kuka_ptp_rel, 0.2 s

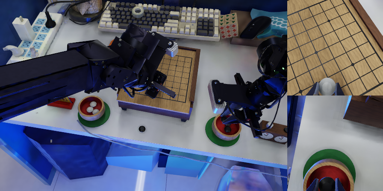R joints 6 123 102 -69 -24 -95, 408 -194 72, -6 41 -91, 99 16 1, 18. L joints -36 118 96 -27 -4 -2, 459 -6 130, 55 -34 -76, -52 -85 0, 18. Camera 75 -28 605, 57 8 -82, 13 -99 0

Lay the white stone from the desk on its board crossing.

R: GRIP(0.0)
L: PTP_REL {A1 0.34, A2 0.52, A3 0.66, A4 -0.12, A5 0.20, A6 0.24}
L: GRIP(0.0)
